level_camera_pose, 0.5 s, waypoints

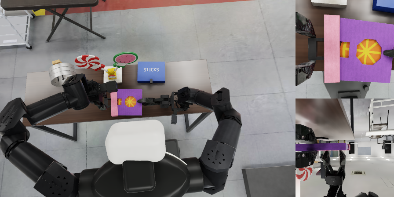R -60 1172 345, -100 -1 -1, 1 -100 0, 15. L -243 1163 339, 19 98 0, 9 -1 -100, 52. Camera 1269, -1 95 30, 100 1 0
R485793336400499499501400500015 L439791335519598500509499400052

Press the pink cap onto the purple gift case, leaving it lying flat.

R485793336400499498501400500000 L443791336518598500503499400011
